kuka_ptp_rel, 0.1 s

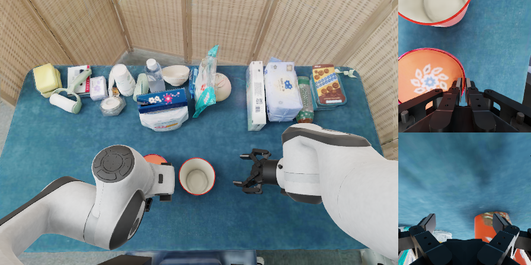R joints 21 13 -21 -150 87 131 -19, 405 -136 50, 16 69 -70, -97 24 2, 85. L joints -8 -19 -14 -169 -11 150 28, 304 138 109, -1 -2 -100, -99 -10 1, 5. Camera 222 1 828, 37 1 -93, 8 -100 2

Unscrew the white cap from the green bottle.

R: PTP_REL {A1 -0.43, A2 -0.76, A3 -0.41, A4 -0.20, A5 1.03, A6 1.39, A7 1.48}
R: GRIP(85.0)
L: PTP_REL {A1 0.64, A2 2.90, A3 -0.05, A4 -0.09, A5 1.02, A6 3.11, A7 -0.32}
L: GRIP(0.0)
